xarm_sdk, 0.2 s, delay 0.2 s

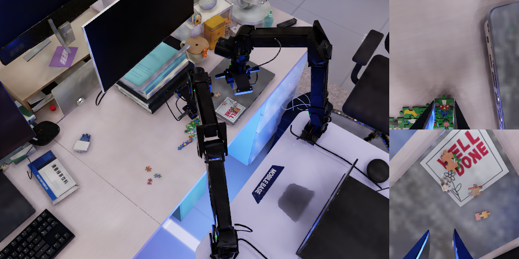R 331 -229 93, 0 0 -100, 63 77 0, 22. L 398 -60 21, 18 -5 -98, -21 -98 1, 19. Camera -120 610 1219, 33 -43 -84, -79 -61 0
right.set_servo_cartesian([330.5, -228.7, 93.3, 179.8, -0.1, 140.7])
right.set_gripper_position(213)
left.set_servo_cartesian([398.2, -59.8, 21.1, 179.5, -10.5, -12.3])
left.set_gripper_position(183)

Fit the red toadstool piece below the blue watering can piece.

right.set_servo_cartesian([330.5, -228.7, 93.6, 179.7, 0.0, 140.7])
right.set_gripper_position(217)
left.set_servo_cartesian([397.8, -59.4, 18.7, 179.7, -10.3, -12.5])
left.set_gripper_position(150)
